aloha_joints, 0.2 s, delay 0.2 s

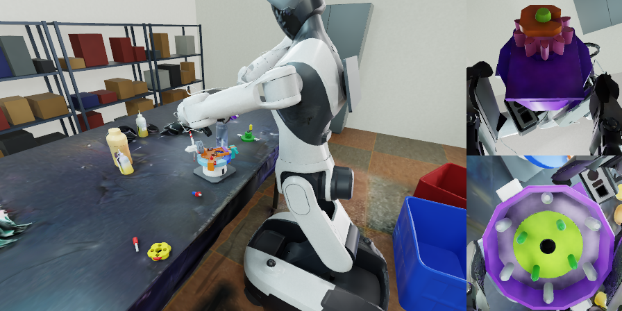R joints 46 -50 -61 -100 -76 -17 -37, 417 -112 267, 2 71 -71, 50 61 62, 101. L joints 11 -64 1 -68 -112 43 -40, 433 -66 266, -19 -95 -27, 89 -28 36, 75. Camera -279 985 684, 46 -75 -47, -85 -53 0
[0.194, -1.113, 0.020, -1.179, -1.947, 0.751, -0.698, 0.63, 0.806, -0.865, -1.066, -1.743, -1.320, -0.301, -0.638, 0.84]

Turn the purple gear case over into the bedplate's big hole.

[0.159, -1.018, 0.026, -1.191, -1.901, 0.798, -0.789, 0.64, 0.807, -0.860, -1.093, -1.677, -1.274, -0.365, -0.644, 0.50]
